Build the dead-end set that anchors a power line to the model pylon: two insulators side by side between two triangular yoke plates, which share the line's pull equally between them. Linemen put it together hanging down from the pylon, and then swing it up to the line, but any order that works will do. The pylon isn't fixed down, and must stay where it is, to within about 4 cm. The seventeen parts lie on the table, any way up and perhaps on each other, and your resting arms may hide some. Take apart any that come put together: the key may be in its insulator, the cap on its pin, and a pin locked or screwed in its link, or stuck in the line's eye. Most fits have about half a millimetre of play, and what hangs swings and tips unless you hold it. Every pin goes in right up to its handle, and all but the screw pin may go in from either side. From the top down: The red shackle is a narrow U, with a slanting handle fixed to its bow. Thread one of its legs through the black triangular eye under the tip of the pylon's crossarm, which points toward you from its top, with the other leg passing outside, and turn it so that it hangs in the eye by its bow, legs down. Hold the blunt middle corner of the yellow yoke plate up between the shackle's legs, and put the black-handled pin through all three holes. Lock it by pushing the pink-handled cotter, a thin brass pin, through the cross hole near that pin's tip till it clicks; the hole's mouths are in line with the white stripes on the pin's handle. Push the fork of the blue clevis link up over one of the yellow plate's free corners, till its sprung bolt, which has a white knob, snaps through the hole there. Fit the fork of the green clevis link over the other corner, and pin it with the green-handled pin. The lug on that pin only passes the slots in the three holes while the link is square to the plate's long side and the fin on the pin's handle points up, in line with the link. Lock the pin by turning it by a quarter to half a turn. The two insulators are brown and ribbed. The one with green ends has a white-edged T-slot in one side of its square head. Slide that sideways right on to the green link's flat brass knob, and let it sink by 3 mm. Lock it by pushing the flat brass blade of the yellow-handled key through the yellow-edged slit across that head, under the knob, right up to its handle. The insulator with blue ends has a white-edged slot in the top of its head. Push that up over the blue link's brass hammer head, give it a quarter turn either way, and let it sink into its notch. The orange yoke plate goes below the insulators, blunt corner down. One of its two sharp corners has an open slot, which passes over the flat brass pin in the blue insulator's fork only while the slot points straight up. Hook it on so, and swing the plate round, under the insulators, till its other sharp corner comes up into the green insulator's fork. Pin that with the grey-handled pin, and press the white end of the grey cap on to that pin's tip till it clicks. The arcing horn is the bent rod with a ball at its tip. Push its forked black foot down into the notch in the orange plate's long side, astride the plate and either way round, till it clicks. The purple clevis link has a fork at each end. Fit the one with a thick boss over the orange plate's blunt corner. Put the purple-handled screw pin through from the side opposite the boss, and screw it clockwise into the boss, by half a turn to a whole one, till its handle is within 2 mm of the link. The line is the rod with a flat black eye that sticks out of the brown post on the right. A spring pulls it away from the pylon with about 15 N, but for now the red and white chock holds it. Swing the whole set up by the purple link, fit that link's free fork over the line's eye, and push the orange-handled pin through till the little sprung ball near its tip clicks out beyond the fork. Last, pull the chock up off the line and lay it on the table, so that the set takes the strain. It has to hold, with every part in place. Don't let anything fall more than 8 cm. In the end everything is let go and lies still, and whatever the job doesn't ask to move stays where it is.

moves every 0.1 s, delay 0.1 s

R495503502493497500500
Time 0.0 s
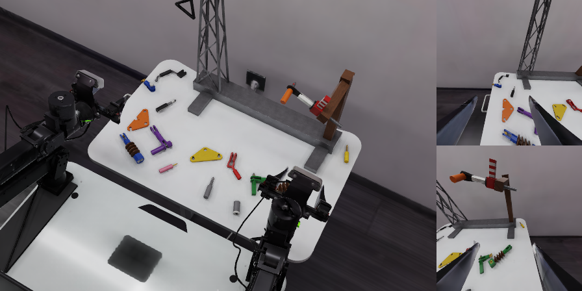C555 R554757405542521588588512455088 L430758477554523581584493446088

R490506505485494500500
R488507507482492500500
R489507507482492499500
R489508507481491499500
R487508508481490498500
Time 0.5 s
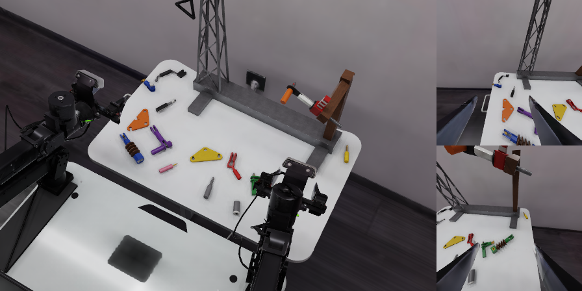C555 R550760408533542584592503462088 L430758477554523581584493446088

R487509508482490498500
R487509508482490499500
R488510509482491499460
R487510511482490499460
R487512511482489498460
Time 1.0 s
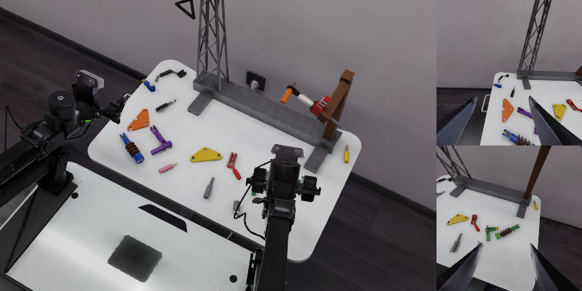C555 R543765413520568570598492480056 L430758477554523581584493446088

R487512511482489498472
R485513511482489499484
R484513512482489499494
R484515513482488499500
R484516513483488499500
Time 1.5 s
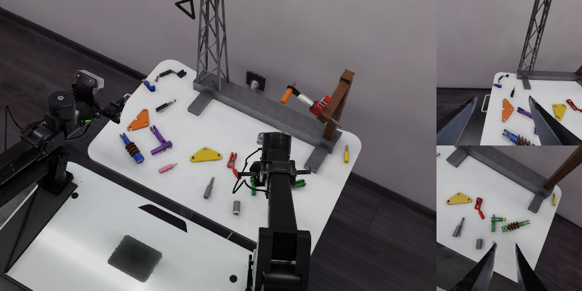C555 R537771420511586550599488500028 L430758477554523581584493446088

R482517513483488499500
R481518514482488500500
R480521516482487500500
R479522516482487499500
R478523516483487499500
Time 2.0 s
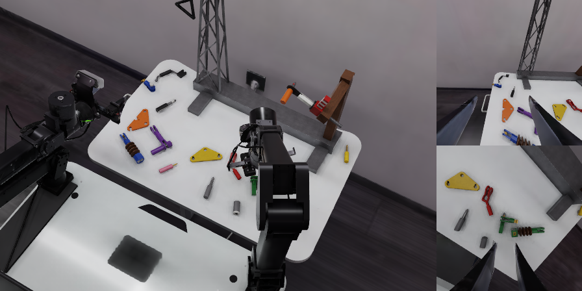C555 R530779428505596528597489520028 L430758477554523581584493446088

R480522514485489500500
R484517509488491500500
R487513506490493500500
R489511505492494500500
R490510504493495501500
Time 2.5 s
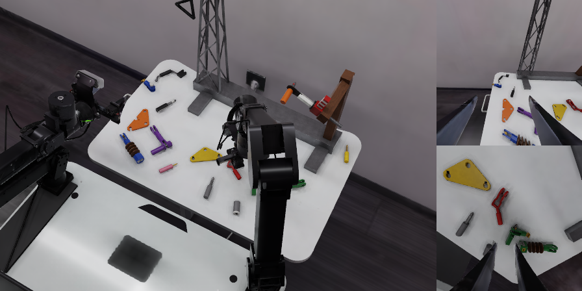C555 R522787436502599510593494535028 L430758477554523581584493446088

R492508503494496501500
R493506502495496500500
R494505500496497500500
R494504499496497500500
R495503500496497500500
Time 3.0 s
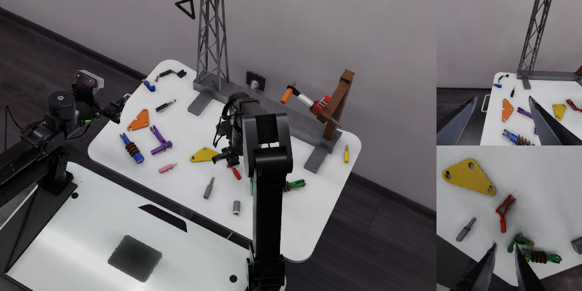C555 R519791439502600505591497540028 L430758477554523581584493446088

R495504500496497500500
R496503499497498500500
R497501497497499500500
R498499496
R499499496
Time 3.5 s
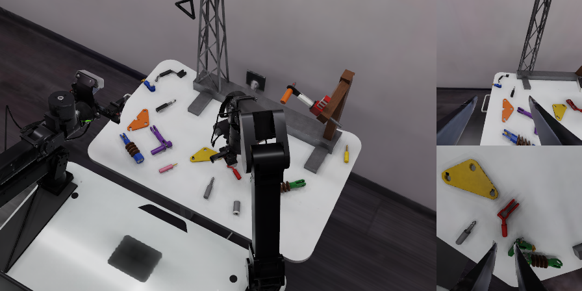C555 R518793441502600502590498543028 L430758477554523581584493446088

R499499496
R499499496
R499499497
hold
hold
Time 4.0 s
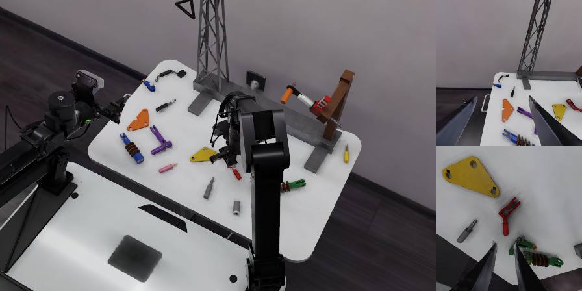C555 R518793440502600500590498543028 L430758477554523581584493446088

hold
hold
R499510500501499500500
R498519500
R498519500
R499516501501499500500
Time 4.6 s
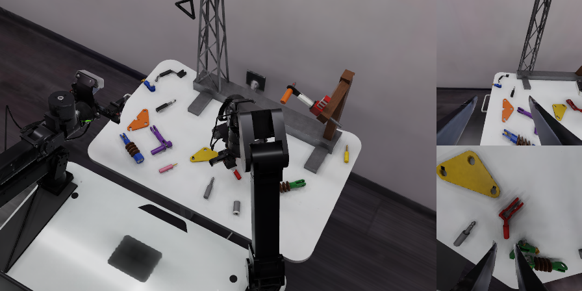C555 R517797439501600500590498544028 L430758477554523581584493446088

R500513502
R500514501
R500512500
R500510500
R500507500
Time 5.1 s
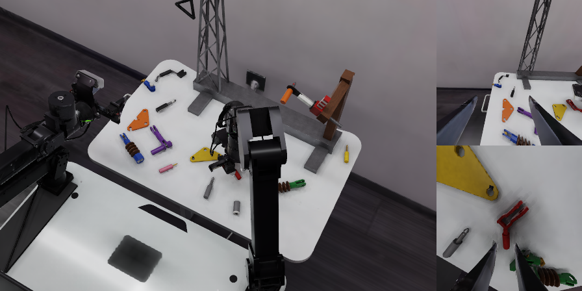C555 R517802439501600501590498544028 L430758477554523581584493446088

R500507500
R501508500
R501509500
R501506500
R501503500
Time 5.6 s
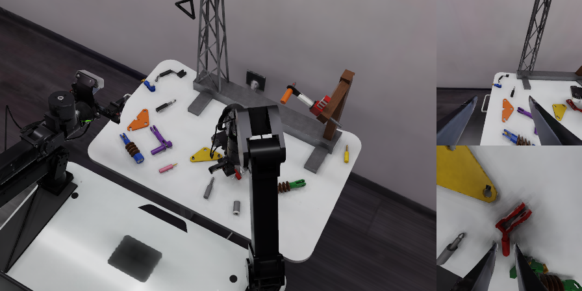C555 R517805440501600501590498544028 L430758477554523581584493446088

R501502500
R501502499
R501502499500499500472
R501501500500499500472
R500500500500500500485
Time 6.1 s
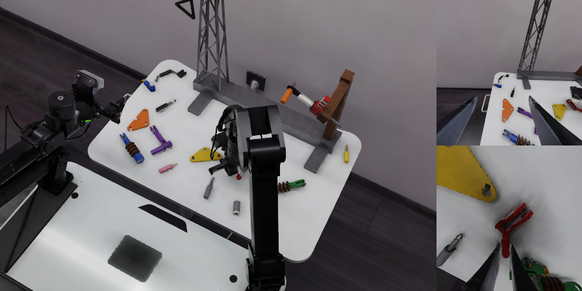C555 R517806439501600501589498545014 L430758477554523581584493446088

R500500500500500500488
R500500500500500500488
R500500500500500500488
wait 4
R500486500
R500472500
R500462500
R500459501
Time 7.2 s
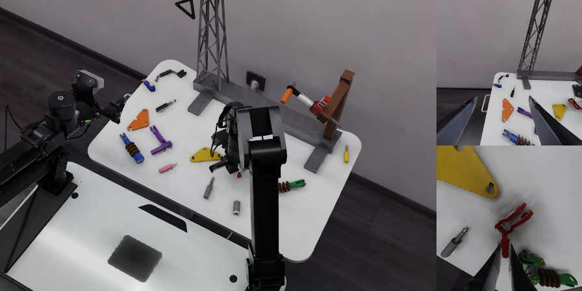C555 R517800439501600501589498545012 L430758477554523581584493446088

R491470507504502505490
R482478514508504510490
R473481522512506515490
R470479527514507516490
R470476528514506517490
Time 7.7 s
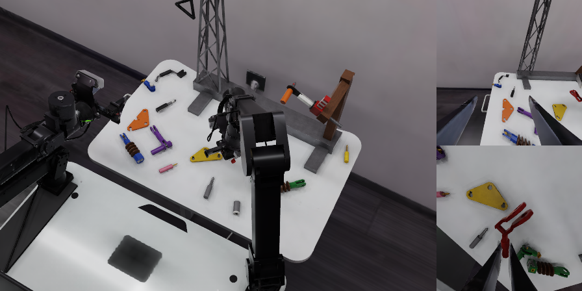C555 R511790445490599511591505540012 L430758477554523581584493446088

R470475527514506518490
R469472527514505519490
R469470527514504519490
R469468526514504520490
R469466525514503520490
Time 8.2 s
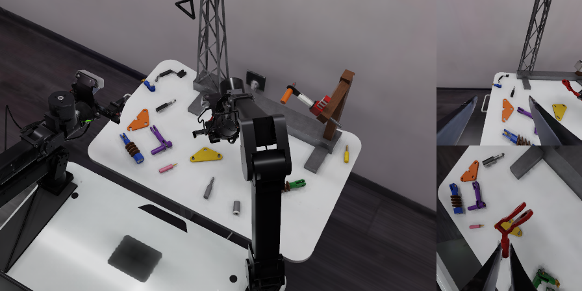C555 R499781456467589531591522535012 L430758477554523581584493446088

R469464524514502520490
R469461524514502520490
R469460522513501521490
R469459521513501521490
R470459520513500521490
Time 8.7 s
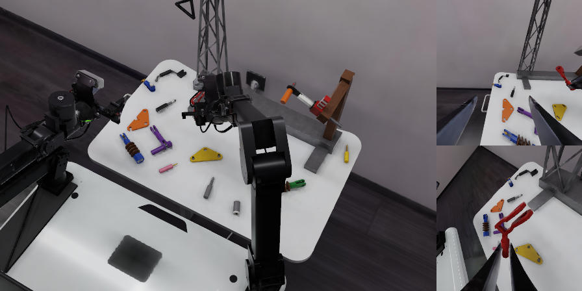C555 R486770465446569547584541536012 L430758477554523581584493446088

R471457520514500521490
R472457519514500522490
R473459518513500522490
R474461517513500521490
R476460516513501521490
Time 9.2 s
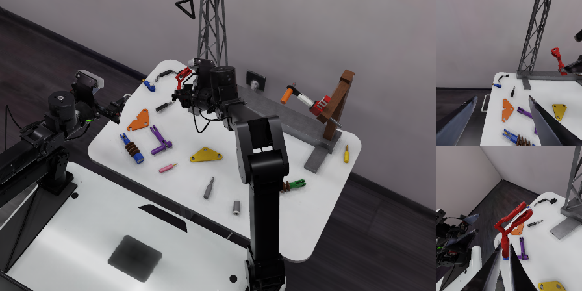C555 R474756474430541558569558543012 L430758477554523581584493446088

R479459515514501521490
R481458515514502521490
R485458513513502521490
R488456512513503521490
R492452511514504521490
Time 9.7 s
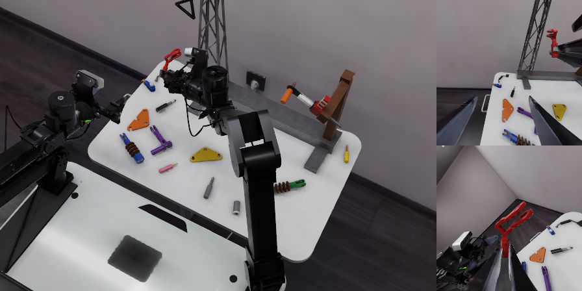C555 R464744481424509564551569551012 L430758477554523581584493446088

R495451510515504521490
R497451506514504521490
R500451503514503522490
R503449500514502522490
R505449497514502521490
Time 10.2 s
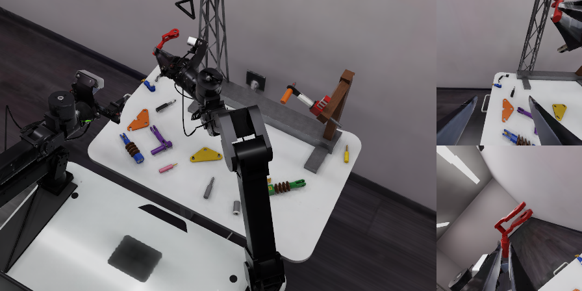C555 R461728486429476567533572561012 L430758477554523581584493446088

R507449494514502521490
R508450491514501521490
R507465492510500515490
R505480495506500508490
R503490497503501503490
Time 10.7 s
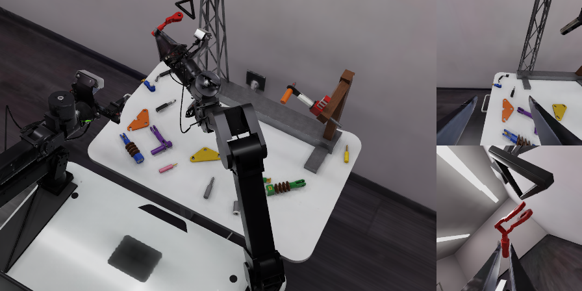C555 R462711485440449562515568572012 L430758477554523581584493446088

R502492498502501502490
R502492498502501502490
R502492498502501502490
R501493497
R500494497
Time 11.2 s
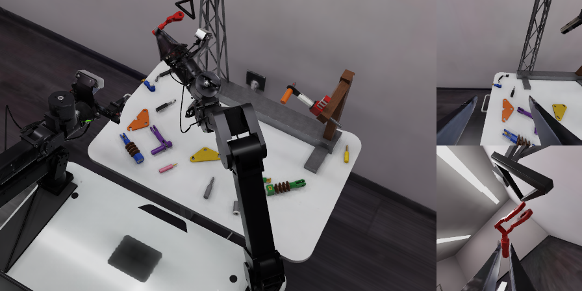C555 R462711485441448562515568572012 L430758477554523581584493446088

R500495498
R501497499
R501497499
R501498500
hold
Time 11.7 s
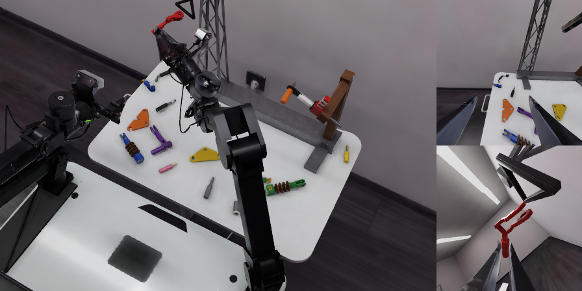C555 R462710485442447561515567572012 L430758477554523581584493446088

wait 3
R502500502
R503501503
R502502503
R501503502
R500504502
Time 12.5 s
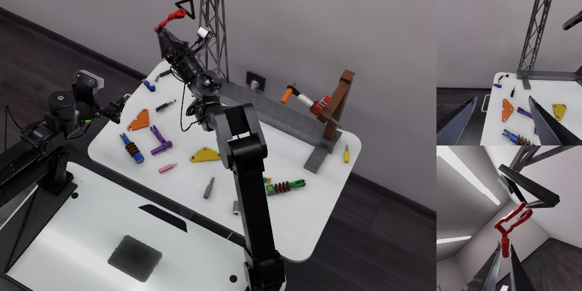C555 R463709485442446561515567573012 L430758477554523581584493446088

R501504503
R501505503
R500506503
R501507504
R502508505
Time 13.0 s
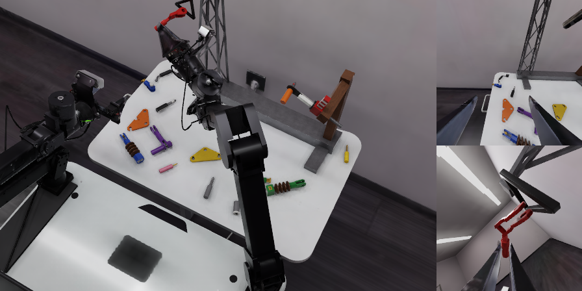C555 R464708485442445561514566573012 L430758477554523581584493446088

R504508506
R505508507
R506508509
R508508510
R508508510497502500490
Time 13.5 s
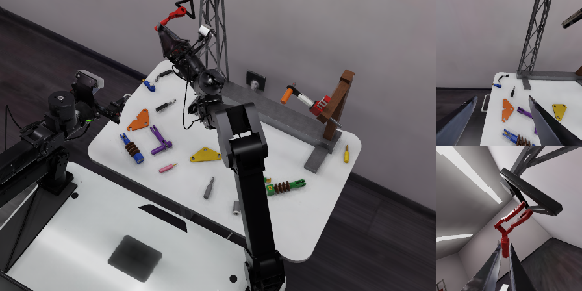C555 R464708485440445558513565575012 L430758477554523581584493446088

R508508510497503500490
R507508510497503501490
R507508510497503501490
R508508510497503501490
R508508510496503501490
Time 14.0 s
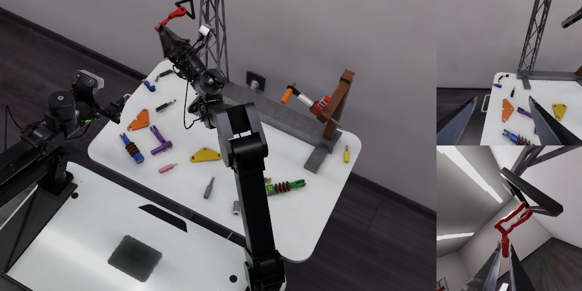C555 R464708485439445557513564576012 L430758477554523581584493446088

R507508510496503501490
R507507509496503501490
R507507509496503501490
R507506509496503501490
R507505508497503501490
R506505508497503501490
R506505508497503501490
R506505507497503501490
R507505507497503501490
R507505507497503501490
R507505507497503501490
R507505507497503501490
R507505507497503501490
R506505507497503501490
R503504505497503501490
R500504502497503501490
R498503500497503501490
R496501498497502501490
R496499497
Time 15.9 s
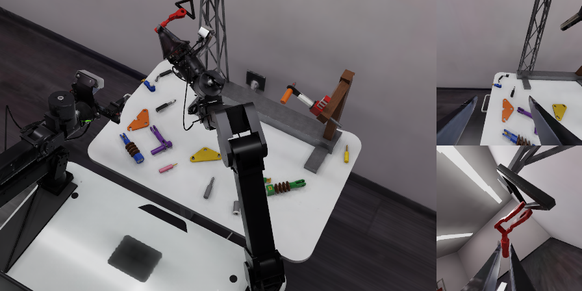C555 R464710486440446559515565575012 L430758477554523581584493446088

R494498495
R481495484502495498490
R474493479504492497490
R475494479505491497490
R477495480505491496490
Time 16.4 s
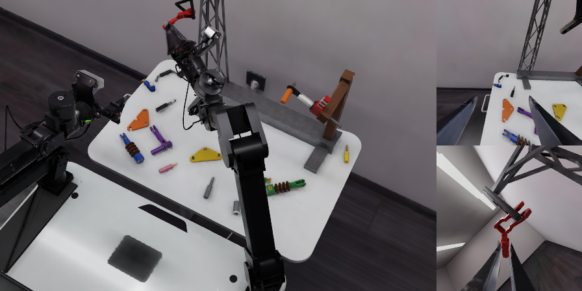C555 R468711490449448568519571568012 L430758477554523581584493446088

R477494480506490496490
R477494480506490496490
R477494480505490496490
R477494480506491496490
R477495480506491496490
R479495482505491496490
R487496488503494497490
R494498494502497498490
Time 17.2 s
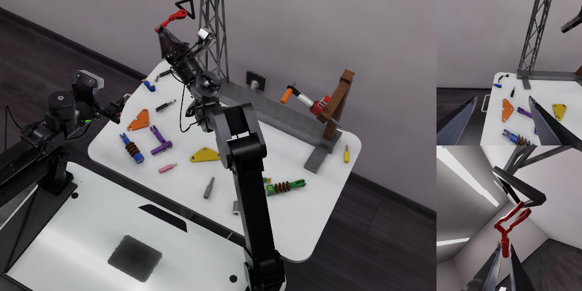C555 R462711485442447562515568572012 L430758477554523581584493446088

R500496498
R502494499
R502495499
R502495499
R501497499
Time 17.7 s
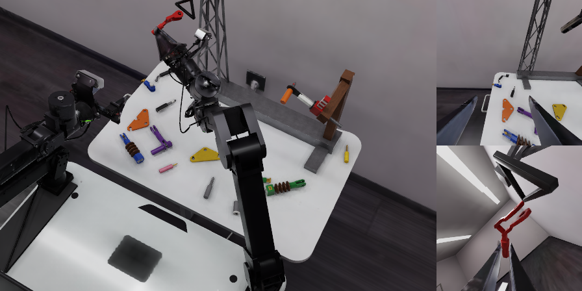C555 R462710485441447561515567572012 L430758477554523581584493446088

hold
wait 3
R501501501499501501490
R502501502
R502501502
R501501501
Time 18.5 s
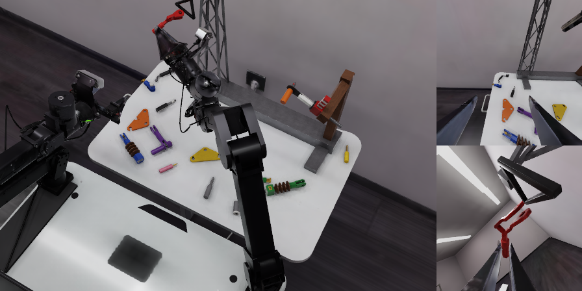C555 R462710485442446561515567573012 L430758477554523581584493446088

R501501501
R501501501
hold
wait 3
R500502501499501500490
R500503501
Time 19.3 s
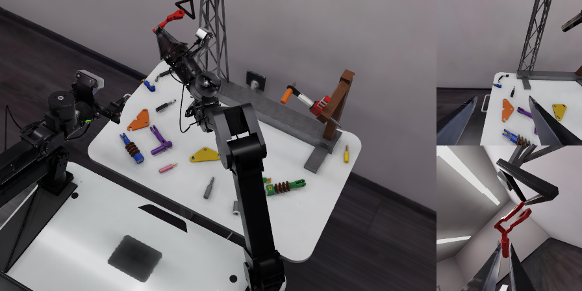C555 R463710485443446562515567572012 L430758477554523581584493446088

R499503501
hold
hold
hold
hold
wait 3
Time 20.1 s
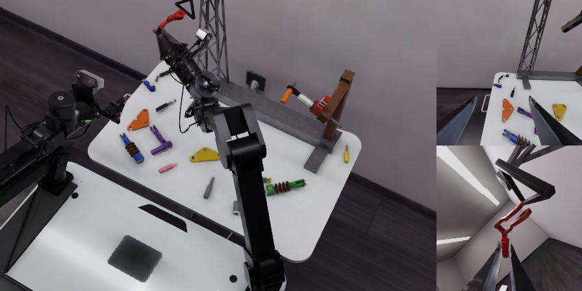C555 R463710485443447562515568572012 L430758477554523581584493446088

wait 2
R500502501
R501501502
R502501503
R503501503
R504501503
R504501503
R504501504
R505501504
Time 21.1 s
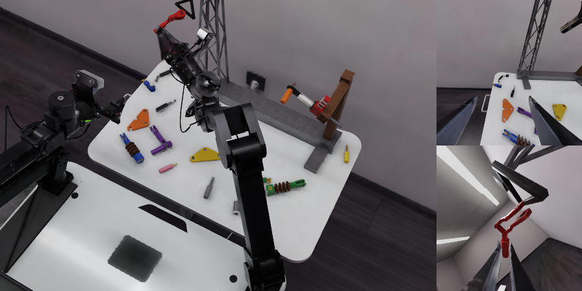C555 R463711486443447562516567572012 L430758477554523581584493446088

R507501505
R509501506
R510501508
R510501508
R510501508498502502490
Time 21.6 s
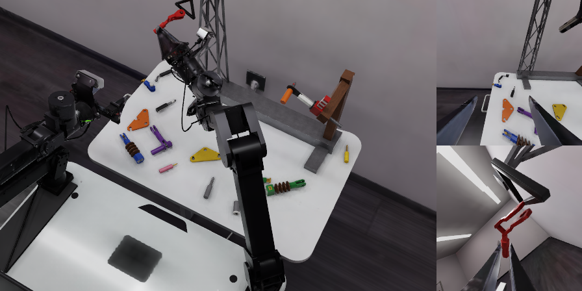C555 R463711486440447560515566574012 L430758477554523581584493446088

R510501508497502502490
R510501508497502502490
R510501508497503502490
R510502508497503502490
R510501508497503502490
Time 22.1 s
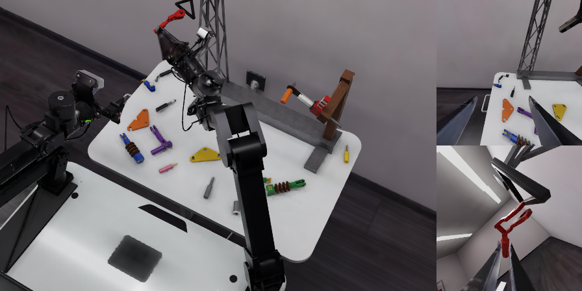C555 R463711486440446559514566574012 L430758477554523581584493446088

R509501508497503502490
R509501507498503502490
R509502507498503502490
R509502507498504502490
R509502507498504502490
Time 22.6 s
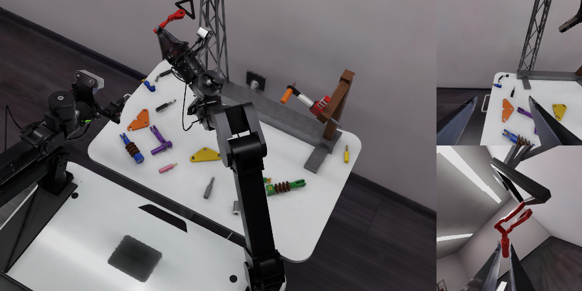C555 R463710486440446559514566574012 L430758477554523581584493446088

R509502507498504502490
R509501507498504502490
R508501507498504502490
R508501507498504502490
R508501507498504502490
R508501507498504502490
R505501504498504502490
R502500502498504502490
R500500500498504502490
R497500498498503502490
R497500497
R495499495
R492499493
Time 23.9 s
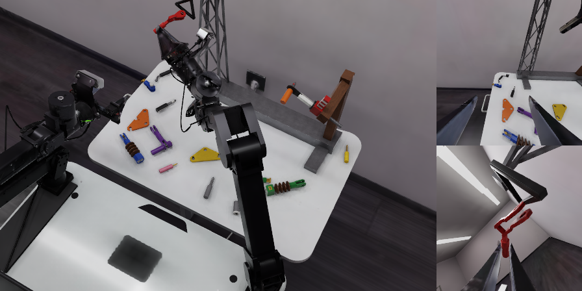C555 R463711486443447562515568572012 L430758477554523581584493446088

R491498492
R492498493
R493498494
R493497494502498498490
R493497494502498498490
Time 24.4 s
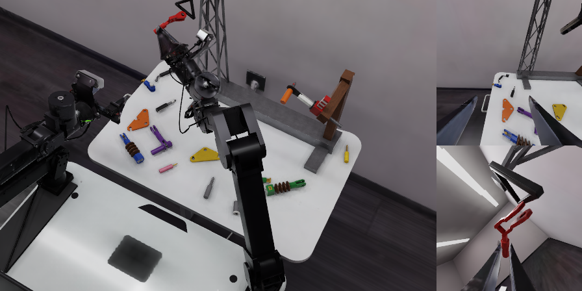C555 R463711486445447564515569571012 L430758477554523581584493446088

R493498494502498498490
R492498494502498499490
R492497493502498499490
R493497494502498499490
R493498494502498499490
R494498494502497499490
R494498494502497499490
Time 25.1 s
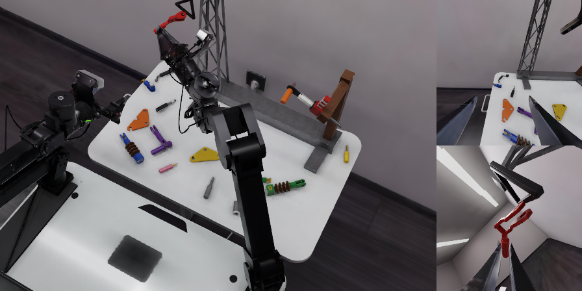C555 R463711486445447564516569571012 L430758477554523581584493446088

R495498495502498499490
R495498495502498499490
R495498495502498499490
R496498496
R498498497
R500499498
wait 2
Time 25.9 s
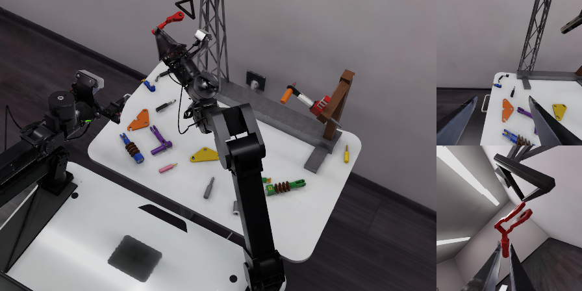C555 R462711485443446563515568572012 L430758477554523581584493446088

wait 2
R501499500499499498490
R502498500499498497490
R503498501499499497490
R502501502
R501503502
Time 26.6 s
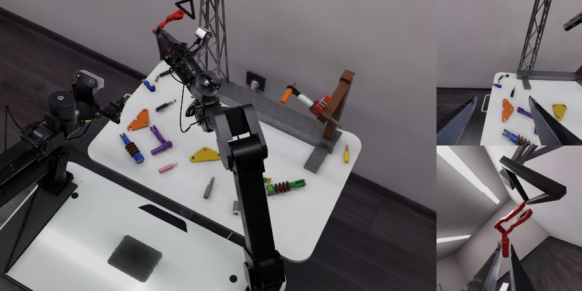C555 R463709484441448562516567572012 L430758477554523581584493446088

R500503502
R500502501
R500502502
hold
hold
hold
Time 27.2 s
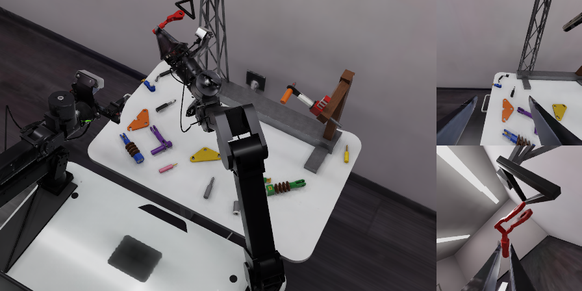C555 R463710485441449562516568572012 L430758477554523581584493446088

hold
hold
R500501501
hold
hold
R500502501
R500502501
R500502501
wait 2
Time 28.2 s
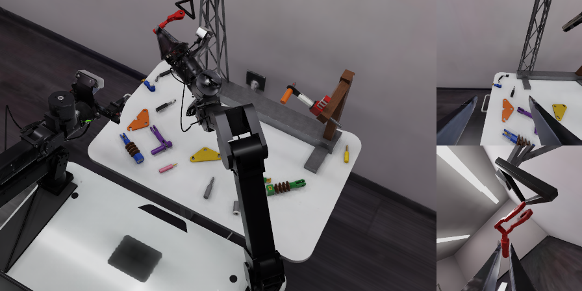C555 R463710485441449562516568571012 L430758477554523581584493446088

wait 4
R501500501
R502500502
R502500502
R502500501
R502500501
R502501502
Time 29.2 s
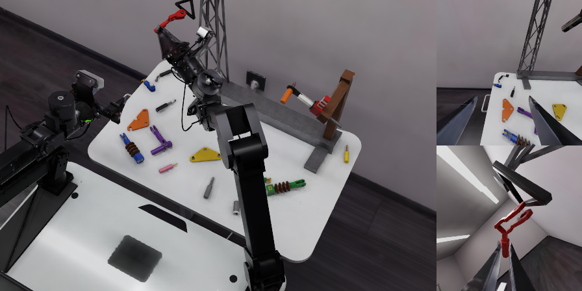C555 R463710486441449562516568572012 L430758477554523581584493446088

R503501503
R504502504
R504502504
R504502504
R503502504
